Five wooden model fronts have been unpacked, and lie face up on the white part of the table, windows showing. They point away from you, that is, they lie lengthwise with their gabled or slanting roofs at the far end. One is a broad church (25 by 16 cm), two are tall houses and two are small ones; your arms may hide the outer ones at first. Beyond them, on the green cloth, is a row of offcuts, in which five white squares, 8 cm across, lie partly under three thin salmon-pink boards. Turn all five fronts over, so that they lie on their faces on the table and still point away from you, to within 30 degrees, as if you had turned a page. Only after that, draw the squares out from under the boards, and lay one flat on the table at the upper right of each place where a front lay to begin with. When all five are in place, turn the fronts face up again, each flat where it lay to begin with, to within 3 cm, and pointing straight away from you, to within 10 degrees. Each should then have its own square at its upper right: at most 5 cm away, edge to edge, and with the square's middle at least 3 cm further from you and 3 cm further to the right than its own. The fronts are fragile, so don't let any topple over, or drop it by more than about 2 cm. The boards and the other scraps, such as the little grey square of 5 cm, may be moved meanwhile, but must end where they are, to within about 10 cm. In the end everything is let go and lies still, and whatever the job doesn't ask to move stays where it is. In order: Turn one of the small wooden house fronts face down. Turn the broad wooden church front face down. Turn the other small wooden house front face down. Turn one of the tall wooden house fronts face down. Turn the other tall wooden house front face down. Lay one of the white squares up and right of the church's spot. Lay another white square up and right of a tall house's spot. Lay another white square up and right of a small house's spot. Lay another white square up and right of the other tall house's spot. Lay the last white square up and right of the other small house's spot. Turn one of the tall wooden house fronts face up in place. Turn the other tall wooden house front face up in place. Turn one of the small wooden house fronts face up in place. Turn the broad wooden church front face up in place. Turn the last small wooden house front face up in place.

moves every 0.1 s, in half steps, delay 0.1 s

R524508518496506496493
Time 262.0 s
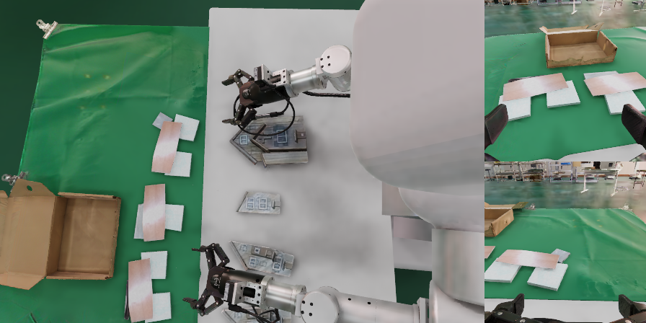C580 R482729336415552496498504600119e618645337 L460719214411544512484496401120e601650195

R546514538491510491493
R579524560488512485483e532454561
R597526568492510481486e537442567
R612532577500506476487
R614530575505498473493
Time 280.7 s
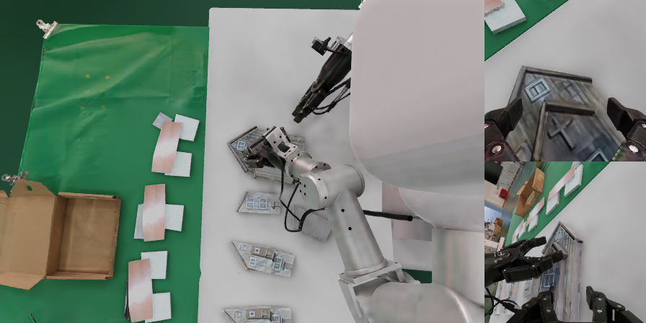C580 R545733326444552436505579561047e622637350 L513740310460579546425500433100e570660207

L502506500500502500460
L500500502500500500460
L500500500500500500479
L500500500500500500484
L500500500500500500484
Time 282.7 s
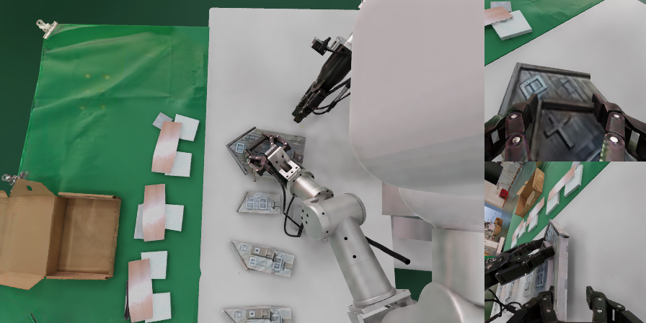C580 R545733326444552436505579561047e622637350 L513734307458567561427514434069e574656192

R494474484495498507500 L497460470534496503490
R487448467489496511500 L501470472530496501490e536474462
R478446440483498514500 L498476476524496502490
R470452419480500516500 L502484480518498500490
R462484421487500509500 L501492488510498499490
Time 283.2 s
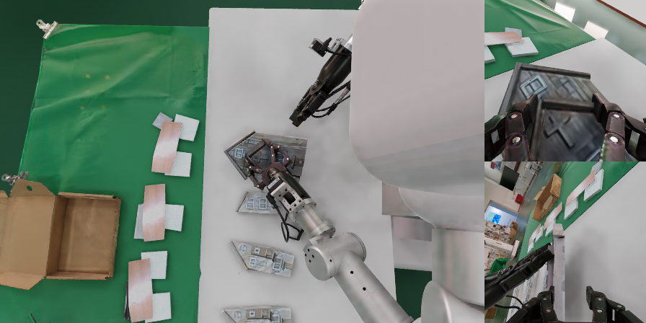C580 R541724318441542431497584554047e623638348 L512725301455547575428531438069e583650181

R455512436e488518481 L500496496
R463516454e489514489 L500494502
R476510462 L500494504
R488506479 L498494504
R495500490 L498494504
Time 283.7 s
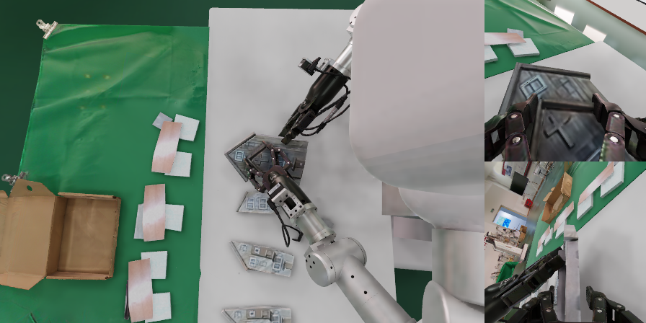C580 R532725305440538430495586551047e621641343 L512725299454546576429532438069e585650181

R502500496 L498494504
R501500494 L498496502
R501500494498500500460
R502502496498500500460
R502502498500500500464
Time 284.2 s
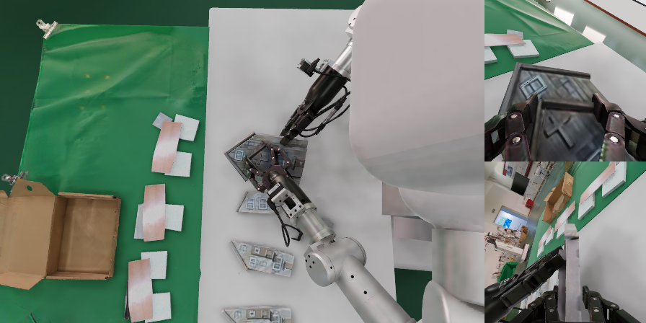C580 R532726305439537430495586550028e620642343 L512724300454545576429533438069e585650181

R499496494500500500480
R502496496498500500480
R502498496498500502480
R502498496
R502498496
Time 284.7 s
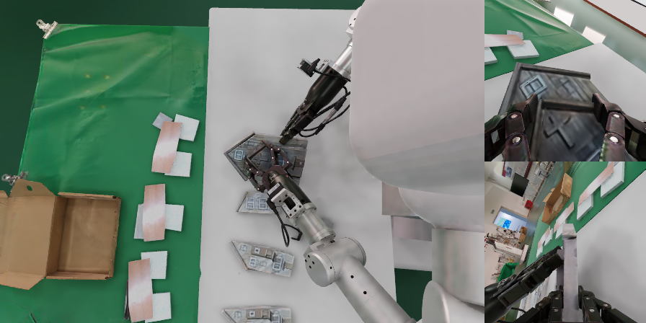C580 R532726305439537430495586551021e620642343 L512724300454545576429533438069e585650181

R502498496
R502498496
R502498496
R502498496
R502498496
R502498496
R502498496
R502498496
R502498496 L502502500500500500532
R502498496 L502502500500500500532
L502504498498500500526
L500504496498500500509
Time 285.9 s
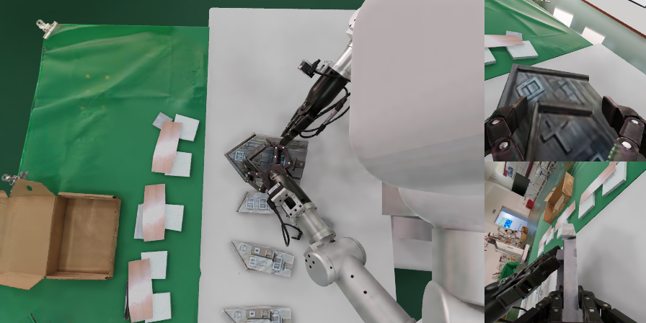C580 R532726305439537430495586550021e620642342 L512724300454545577429533438095e585649181

hold
hold
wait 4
L508480481
L514458464
R491474515502500502490 L514452442
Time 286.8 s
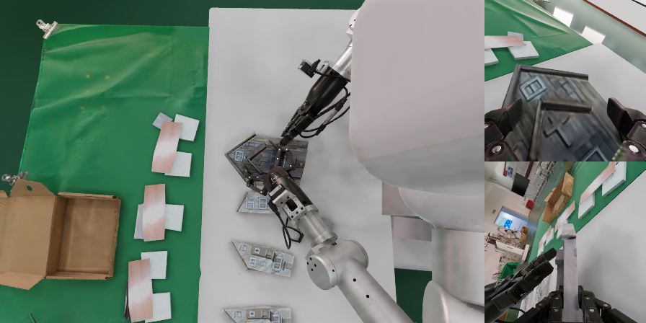C580 R532726305439537430495586550021e621641342 L513721297454545577428532438100e585647178

R485450530506502503490 L511450431
R455434547521506510490 L503470433
R429426551534510515490 L498488444
R417422557546510521490 L497498466
R422426558555512523490 L497502488
